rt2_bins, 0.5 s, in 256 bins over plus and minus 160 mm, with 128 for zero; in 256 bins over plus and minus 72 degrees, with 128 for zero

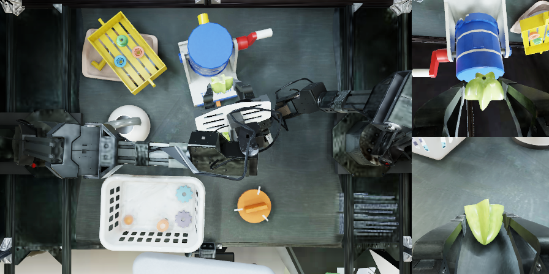R 27 -64 27, -38 83 -41, 91 41 0, 42. L 130 -27 245, 68 17 -72, -23 97 1, 41. Camera 8 16 870, 1 -1 -100, 0 -100 1

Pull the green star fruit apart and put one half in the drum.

0 128 128 128 128 128 128 255 129 128 128 128 128 128 255
